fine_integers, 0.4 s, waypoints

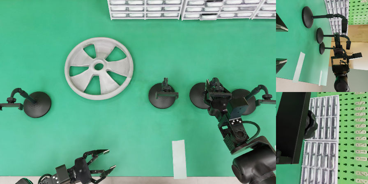R 648 -228 148, 95 26 -16, 26 -97 0, 16. L 372 122 97, 45 -88 -17, -89 -46 0, 49. Camera 296 13 947, 36 3 -93, 4 -100 -1
64762,-22807,14808,-22517,-3042,-19180,1594,37226,12158,9704,17061,-10367,14319,4941

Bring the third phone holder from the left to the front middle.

54590,-20217,14168,-22610,-3064,-18981,0,37872,10844,9438,16992,-10494,14235,4976
